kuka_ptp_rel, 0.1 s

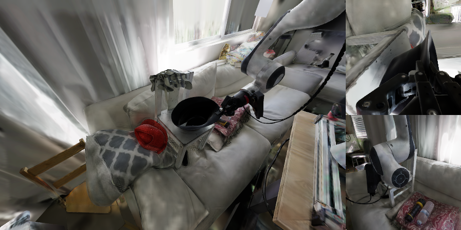R joints -47 41 22 -134 78 123 -70, 462 42 342, 37 87 -34, 30 24 92, 7. Camera 325 511 757, 52 -52 -68, -74 -67 -6

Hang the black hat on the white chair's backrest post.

PTP_REL {A1 0.10, A2 0.01, A3 -0.01, A4 0.08, A5 0.02, A6 0.15, A7 0.22}
GRIP(0.0)
